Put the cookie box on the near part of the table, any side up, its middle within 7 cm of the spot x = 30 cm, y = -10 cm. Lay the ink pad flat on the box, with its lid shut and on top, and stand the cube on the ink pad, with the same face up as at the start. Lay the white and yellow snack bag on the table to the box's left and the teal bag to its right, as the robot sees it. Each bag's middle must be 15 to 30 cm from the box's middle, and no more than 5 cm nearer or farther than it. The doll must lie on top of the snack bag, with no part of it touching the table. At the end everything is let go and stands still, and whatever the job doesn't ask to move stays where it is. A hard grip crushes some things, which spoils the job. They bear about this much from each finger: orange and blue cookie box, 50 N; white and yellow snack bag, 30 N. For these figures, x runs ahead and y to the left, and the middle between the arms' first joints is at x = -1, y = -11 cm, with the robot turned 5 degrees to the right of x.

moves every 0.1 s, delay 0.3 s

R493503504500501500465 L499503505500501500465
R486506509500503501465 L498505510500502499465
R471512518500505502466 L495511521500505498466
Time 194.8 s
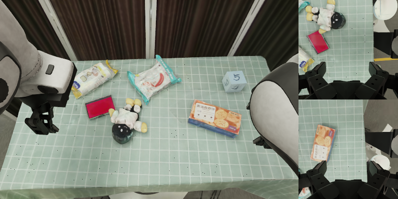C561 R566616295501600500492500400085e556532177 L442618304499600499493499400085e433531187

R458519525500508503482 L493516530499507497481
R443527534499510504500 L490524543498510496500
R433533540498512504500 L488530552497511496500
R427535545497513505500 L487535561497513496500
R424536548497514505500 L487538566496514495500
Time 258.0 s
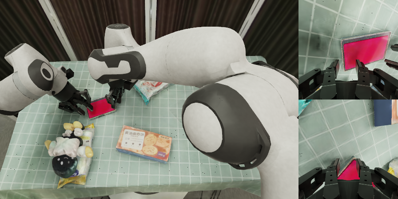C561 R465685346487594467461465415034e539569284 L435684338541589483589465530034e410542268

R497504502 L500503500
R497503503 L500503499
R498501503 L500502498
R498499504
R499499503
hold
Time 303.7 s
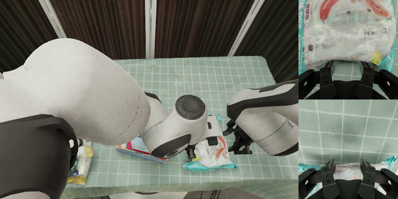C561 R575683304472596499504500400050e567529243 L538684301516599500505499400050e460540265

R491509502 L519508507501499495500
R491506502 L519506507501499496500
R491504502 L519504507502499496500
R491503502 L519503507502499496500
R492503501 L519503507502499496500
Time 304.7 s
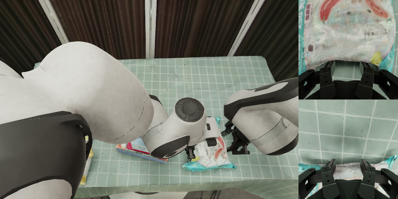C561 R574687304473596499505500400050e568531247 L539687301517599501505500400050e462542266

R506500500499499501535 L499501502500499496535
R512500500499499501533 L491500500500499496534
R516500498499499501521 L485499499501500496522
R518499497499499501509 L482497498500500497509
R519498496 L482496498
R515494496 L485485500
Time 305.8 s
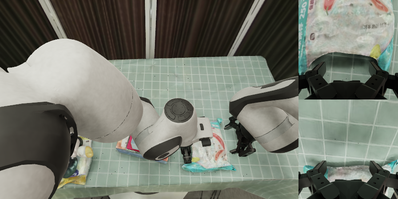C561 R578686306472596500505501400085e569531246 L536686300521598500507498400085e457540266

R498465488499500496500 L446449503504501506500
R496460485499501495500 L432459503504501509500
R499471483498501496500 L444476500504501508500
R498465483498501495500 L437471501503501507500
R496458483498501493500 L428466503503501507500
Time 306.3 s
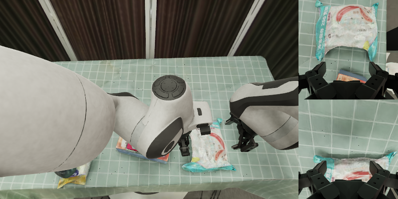C561 R576677308475597500507502400085e566527239 L529664302523597499507497400085e448529248

R494449483498501492500 L417460504503501507500
R491442483499501491500 L412455505504501506500
R490439482500501491500 L413454502504501505500
R491440481500501490500 L415455498503501504500
R493442480500501490500 L417457496502501504500
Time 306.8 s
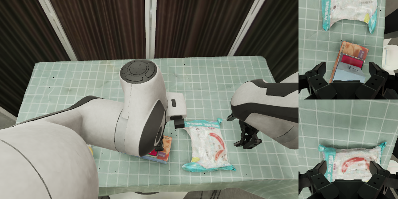C561 R574665308480598499506500400085e562524225 L505654304514599498506497400085e452525219

R496447481499501489500 L417459496502502504500
R498451482499501489500 L417461496502502505500
R499456484499502490500 L416462497501502505500
R500459486499502490500 L416463498501502505500
R502464487499502491500 L421467498501502504500
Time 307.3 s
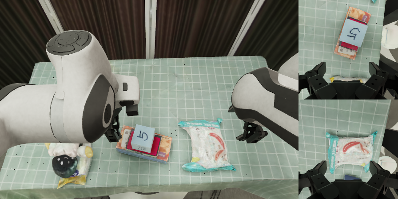C561 R568644306486599500508501400085e555524204 L474638306508600500507499400085e452529197

R504468488498502491500 L428471498500502503500
R505474488498503491500 L441480498500502502500
R506478489498503491500 L451486498499503502500
R507485489498503492500 L466497498499503501500
R508491489498503492500 L478505497499503501500
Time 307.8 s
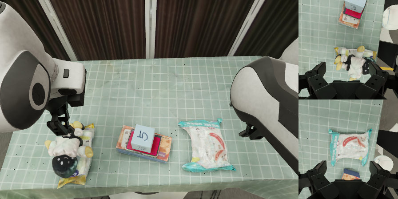C561 R564630305492600501508502400085e551526193 L444626306501600501508501400085e453532190

R510495489498503493500 L489506497499503500500e506500504
R512497489498503493500 L495506497499503499500
R512497489498503494500 L496506498499503499500
R513497489498503494500 L498505498499503499500
R512497489498503494500 L498505499500503499500
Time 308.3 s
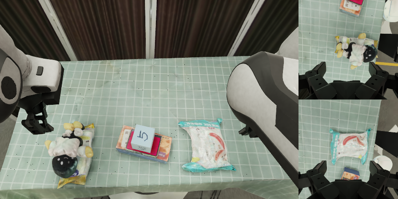C561 R562626304494600501508502400085e549527190 L433624306499600501509501400085e453532191

R511497490499502495500 L499505499500503499500
R508497493500501497500 L499504499
R505499495 L500503500
R504501496 L502501501
R503503497 L503500502
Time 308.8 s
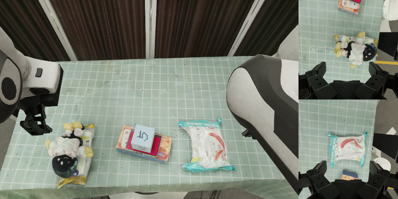C561 R564625303499600500506500400085e549528189 L432625306498600500507500400085e454532191

R502503499 L503500502
R500502501 L502500501
R500501502
R499500502
R499500502
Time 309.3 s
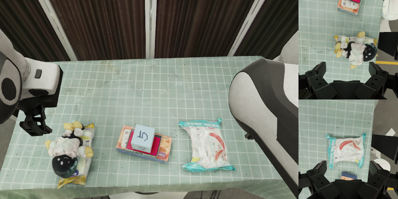C561 R565625301500600500505500400085e549528187 L432625306499600500506500400085e455532191

R499500502
R499500502
R499500502
R499500502
R499500502
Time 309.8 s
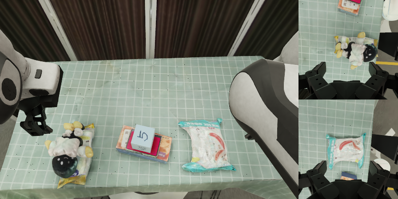C561 R565625301500600500505500400085e549528187 L432625306500600501506501400085e455532191

hold
hold
hold
hold
hold
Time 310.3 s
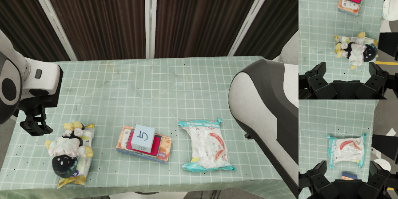C561 R565625301500600500506500400085e549528187 L432625306500600501506501400085e455532191

hold
hold
hold
hold
hold
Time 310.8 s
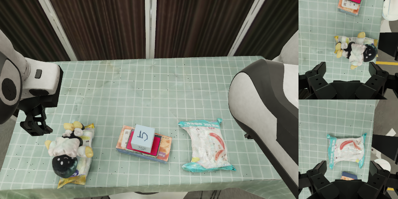C561 R565625302500600500506500400085e549528187 L432625306500600501506501400085e455532191

done
